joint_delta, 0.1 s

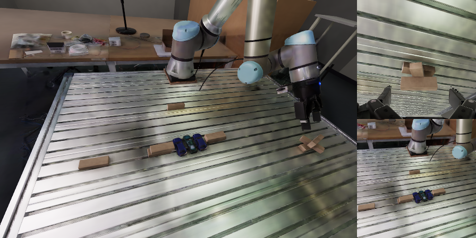R joints 114 -62 128 -202 -97 8, 515 344 85, 68 18 -71, -26 97 0, 87. Camera 688 -270 415, -64 29 -72, 29 95 12

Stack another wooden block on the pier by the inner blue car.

R500503498499500500501
